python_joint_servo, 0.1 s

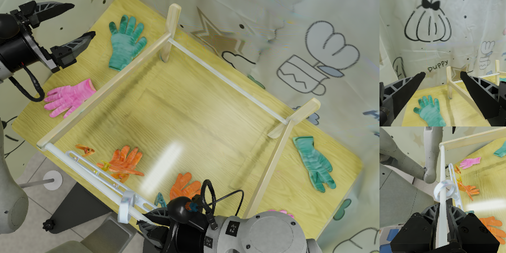R joints -24 -25 21 -117 62 59 69, 224 -45 297, -47 68 -57, 78 1 -63, 13. L joints 93 -83 -124 -127 4 49 -53, 464 305 309, 93 -25 -26, -25 -97 3, 82. Camera 382 -48 783, 9 7 -99, 60 -80 -1
right.servo_j([-0.416, -0.445, 0.362, -2.041, 1.076, 1.029, 1.210])
right.gripper.move(0.013)
left.servo_j([1.630, -1.452, -2.172, -2.210, 0.070, 0.859, -0.923])
left.gripper.move(0.082)

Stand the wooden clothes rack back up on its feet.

right.servo_j([-0.133, -0.432, 0.106, -2.050, 1.310, 1.038, 1.126])
right.gripper.move(0.000)
